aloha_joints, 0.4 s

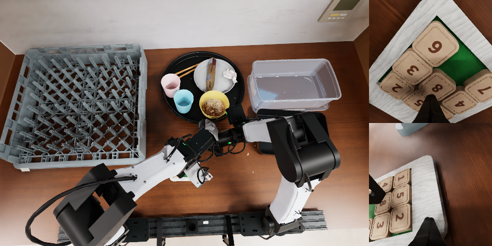R joints 13 117 48 -9 -60 -46, 272 -31 22, -10 87 -48, 88 -14 -45, 0. L joints -49 101 55 -39 -6 88, 213 24 34, 13 -1 -99, -67 74 -9, 0. Camera 68 25 794, 37 -1 -93, -5 -100 -1
[-0.851, 1.762, 0.968, -0.678, -0.106, 1.531, 0.00, 0.229, 2.048, 0.833, -0.150, -1.051, -0.797, 0.00]

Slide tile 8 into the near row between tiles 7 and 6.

[-0.831, 1.772, 0.960, -0.657, -0.090, 1.552, 0.00, 0.230, 2.057, 0.828, -0.148, -0.981, -0.788, 0.00]
